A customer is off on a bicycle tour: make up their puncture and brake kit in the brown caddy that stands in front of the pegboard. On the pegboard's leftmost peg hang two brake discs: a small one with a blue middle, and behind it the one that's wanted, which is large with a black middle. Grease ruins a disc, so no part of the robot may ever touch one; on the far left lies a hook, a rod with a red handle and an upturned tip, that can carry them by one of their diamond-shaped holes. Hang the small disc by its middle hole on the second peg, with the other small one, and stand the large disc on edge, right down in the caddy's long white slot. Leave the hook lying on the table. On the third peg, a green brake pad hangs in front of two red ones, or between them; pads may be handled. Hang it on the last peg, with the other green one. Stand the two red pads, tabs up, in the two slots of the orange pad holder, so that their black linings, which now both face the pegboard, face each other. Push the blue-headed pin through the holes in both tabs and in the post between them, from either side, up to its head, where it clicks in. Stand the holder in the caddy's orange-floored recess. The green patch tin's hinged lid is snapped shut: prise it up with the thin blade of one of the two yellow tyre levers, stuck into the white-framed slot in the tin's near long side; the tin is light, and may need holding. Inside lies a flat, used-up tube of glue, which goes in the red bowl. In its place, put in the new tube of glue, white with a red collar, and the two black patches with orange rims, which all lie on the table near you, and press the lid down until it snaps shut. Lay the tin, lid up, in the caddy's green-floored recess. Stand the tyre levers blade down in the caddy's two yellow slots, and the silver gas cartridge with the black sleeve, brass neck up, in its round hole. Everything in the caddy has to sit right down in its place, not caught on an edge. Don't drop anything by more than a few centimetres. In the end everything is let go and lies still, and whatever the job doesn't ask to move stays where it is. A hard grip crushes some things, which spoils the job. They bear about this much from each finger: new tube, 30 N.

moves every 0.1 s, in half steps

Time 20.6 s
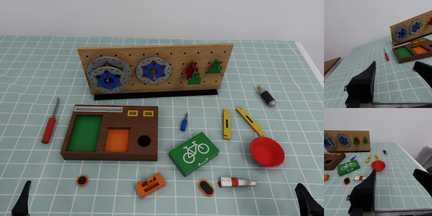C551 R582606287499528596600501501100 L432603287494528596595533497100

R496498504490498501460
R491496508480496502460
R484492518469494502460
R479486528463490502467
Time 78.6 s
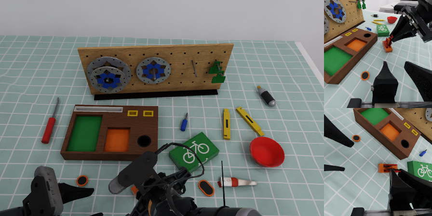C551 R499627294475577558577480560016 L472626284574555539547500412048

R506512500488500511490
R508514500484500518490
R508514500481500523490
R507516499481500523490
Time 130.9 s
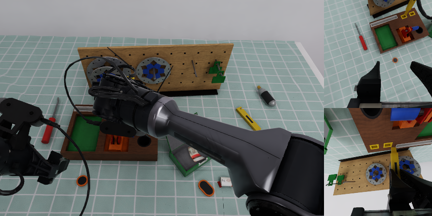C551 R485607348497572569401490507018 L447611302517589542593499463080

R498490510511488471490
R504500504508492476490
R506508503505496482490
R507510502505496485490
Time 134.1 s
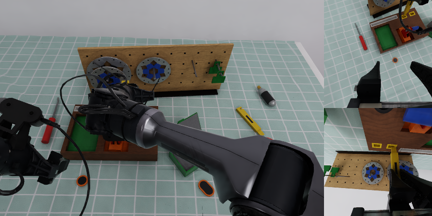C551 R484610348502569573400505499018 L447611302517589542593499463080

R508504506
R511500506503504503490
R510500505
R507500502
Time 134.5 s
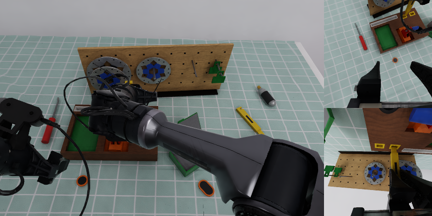C551 R486610348504568573400505501018 L447611302517589542593499463080

R503506497
R500512494501498504490
R497526494501498501490
R493536496500496500490
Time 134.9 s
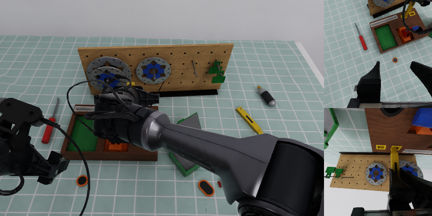C551 R487611348504567574400504501018 L447611302517589542593499463080

R493540496
R492544494
R492548494493498498490
R492552494493500498490
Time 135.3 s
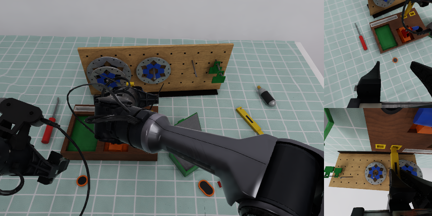C551 R487611348503565576400504500018 L447611302517589542593499463080

R486550497494498500490
R483546499497498503490
R486554497
R489564494494500500490
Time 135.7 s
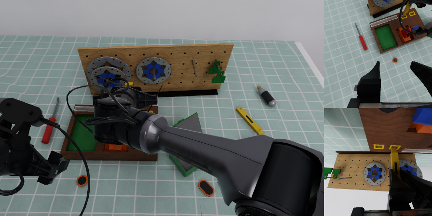C551 R486614349502565576400503501018 L447611302517589542593499463080

R492550491499500501490
R495516491507500504490
R496512490510500507490
R499514490508498509490
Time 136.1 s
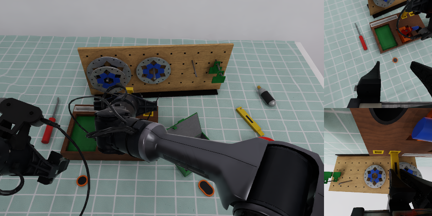C551 R486616348501562579400500501018 L447611302517589542593499463080

R497520491504498504490
R496524493
R495530494496498498490
R496532496
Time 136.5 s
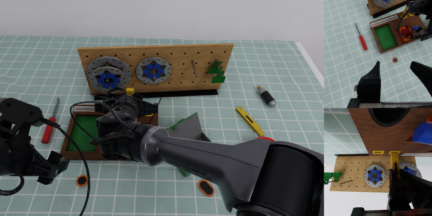C551 R486616348500560580400499501018 L447611302517589542593499463080

R496530496
R497530494
R497530494
R496530496
R497530494
R497528494
R496526496
R496526496
R496524496
R499510496
R501498499497502500490
R504490499
R506482500
R506474500
R506466500496502498490
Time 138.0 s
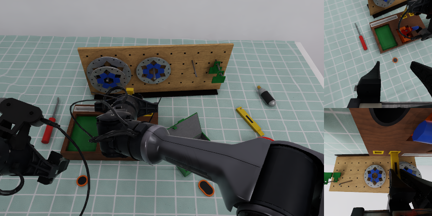C551 R486616348500561579400500500018 L447611302517589542593499463080

R504468502493502496490
R505470506490504493490
R507460510490504493490
R505448512490502493490
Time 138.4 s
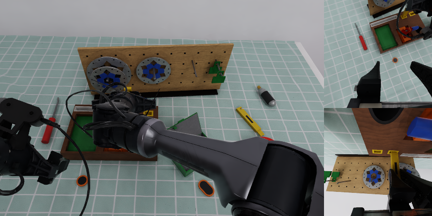C551 R485614348502567575400503500018 L447611302517589542593499463080

R503434509493500496490
R498422504
R500436503
R504454502
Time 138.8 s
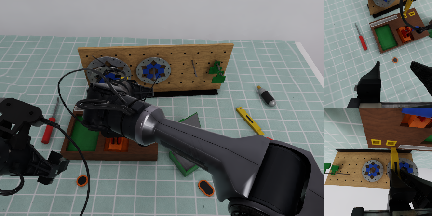C551 R484607349502568573400504499018 L447611302517589542593499463080

R506478500
R508490500
R508494500
R508494500
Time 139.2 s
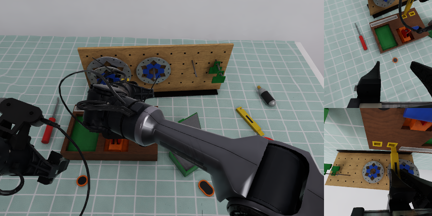C551 R484609349504569572400506499018 L447611302517589542593499463080

R507492502
R504486504
R504486504
R504488504
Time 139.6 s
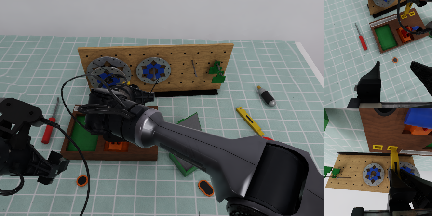C551 R485612348504570572400506500018 L447611302517589542593499463080

R504486504
R504480504
R504476504
R504474504
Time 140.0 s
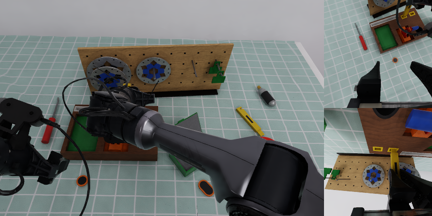C551 R485613348504570572400506500018 L447611302517589542593499463080

R504474504
R504474504
R504476504
R503478503
R503482503
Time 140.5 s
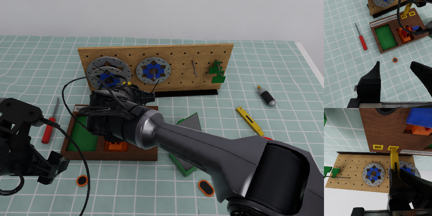C551 R485611349504569573400506500018 L447611302517589542593499463080

R501486501
R501492501
R501496501
hold
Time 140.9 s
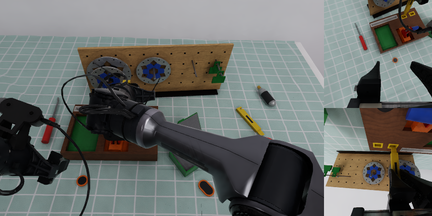C551 R485610349503568573400505500018 L447611302517589542593499463080

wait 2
R500504500
R499506499
R499504496501498501490
R499504496
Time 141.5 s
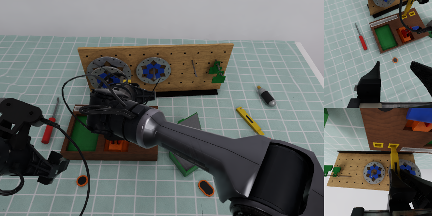C551 R485610349504568573400505501018 L447611302517589542593499463080

R500506492501498501490
R496506490
R496512487
R496518487
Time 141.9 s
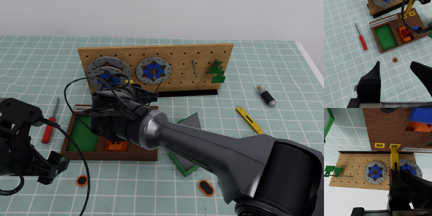C551 R487610348504567574400504501018 L447611302517589542593499463080

R495532488
R495544491497496497490
R493542493497496497490
R493546490494496497490
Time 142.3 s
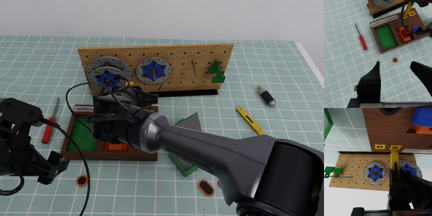C551 R487611348503566575400504501018 L447611302517589542593499463080

R490550490494496497490
R489554488493496498490
R483550491494496500490
R480548494496496501490
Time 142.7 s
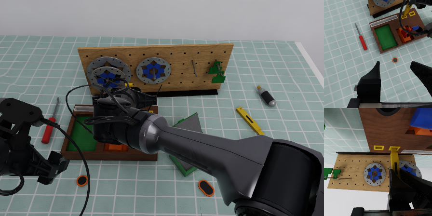C551 R486614348502566575400503500018 L447611302517589542593499463080

R486552491
R490542490499498499490
R493524490504498502490
R496512487507498504490
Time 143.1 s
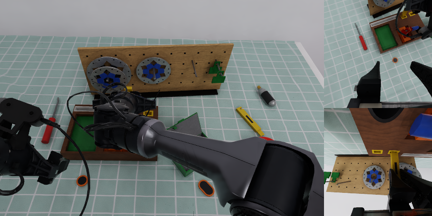C551 R485616349502564577400501501018 L447611302517589542593499463080

R498514486508498506490
R496514484508498506490
R499520490
R500524494499498499490
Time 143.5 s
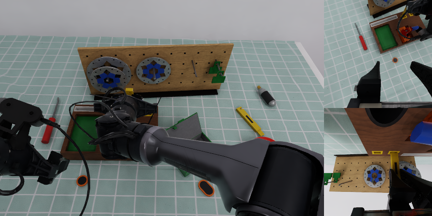C551 R486616348500560580400498501018 L447611302517589542593499463080

R502528496
R500532494494498497490
R500532494494500497490
R500530494494498497490
R500530494494498497490
R500532494494498497490
R500530494494498497490
R500530494494498497490
R500530494494498497490
R500528494494500497490
R499526496
R503512497
R506500497496502498490
R507492499
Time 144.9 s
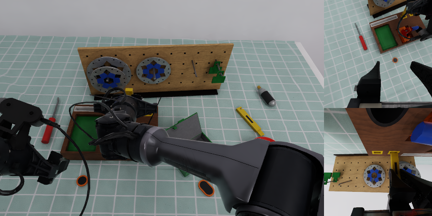C551 R486616348500560580400499500018 L447611302517589542593499463080

R511482500
R511474500
R508466500496504498490
R507470502493504496490
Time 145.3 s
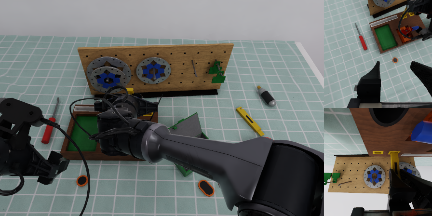C551 R486615348500563578400499500018 L447611302517589542593499463080

R507472504492504491490
R505462509492502491490
R504452510489502491490
R498438507493500496490
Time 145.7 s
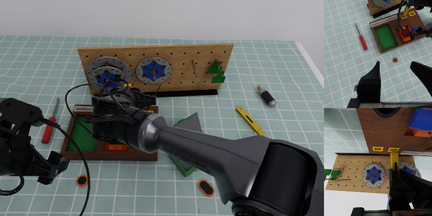C551 R485612349502568574400503500018 L447611302517589542593499463080

R496428501
R499444499
R501462499
R503482497
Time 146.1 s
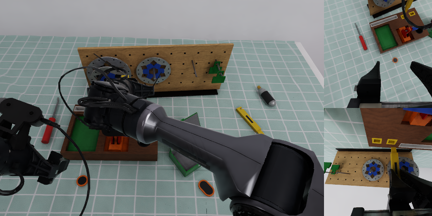C551 R484607349502568573400504499018 L447611302517589542593499463080

R504492499
R504496499
R506498497
R506500497
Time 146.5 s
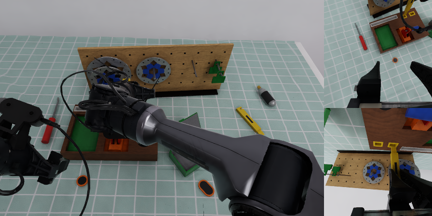C551 R485610349504569572400505500018 L447611302517589542593499463080

R503492500
R501490501
R500490503
R500488503
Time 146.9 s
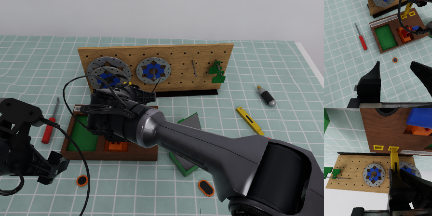C551 R485612349504570572400505500018 L447611302517589542593499463080

R500482503
R501480501
R501478501
R500478503
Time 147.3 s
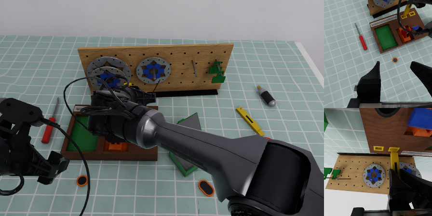C551 R485613349504569572400506500018 L447611302517589542593499463080

R500478503
R500480500
R500482500
R500486500
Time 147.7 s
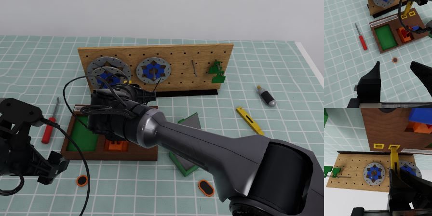C551 R485611349504568573400505500018 L447611302517589542593499463080

R499492499
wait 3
R497502497
R496506496500498500490
R495506494
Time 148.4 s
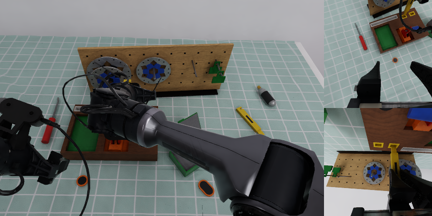C551 R485610349503568573400504500018 L447611302517589542593499463080

R495506491
R500508492500498500490
R505508490
R506514492
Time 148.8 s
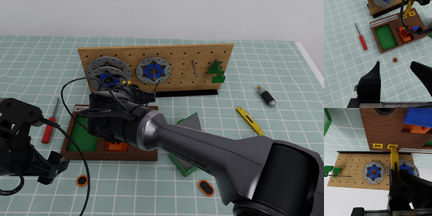C551 R485610347503568574400504500018 L447611302517589542593499463080

R503518492
R503532494
R502544496497498497490
R500542497
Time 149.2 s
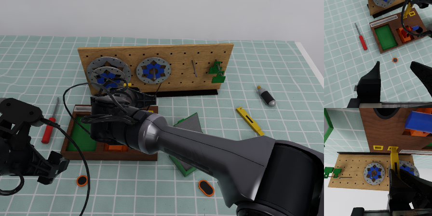C551 R485611347502567575400503500018 L447611302517589542593499463080

R499546496496498496490
R499550496494498497490
R499554496494498497490
R493550498496498498490
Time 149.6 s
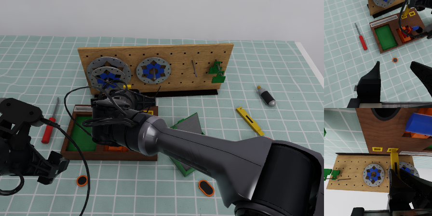C551 R485614347501566575400503499018 L447611302517589542593499463080

R489538500
R492538497499500499490
R494538497
R497524497504500504490
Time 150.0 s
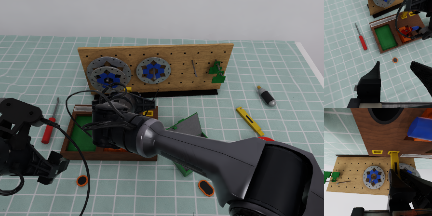C551 R485615348502565576400503501018 L447611302517589542593499463080

R499512493508498506490
R499514490508498506490
R499514490508498506490
R500520494
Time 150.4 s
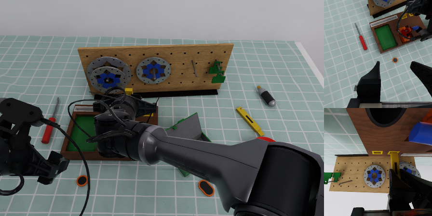C551 R486616347501561579400499501018 L447611302517589542593499463080

R503524497500498500490
R503528500
R503532500494498497490
R500532497494498497490
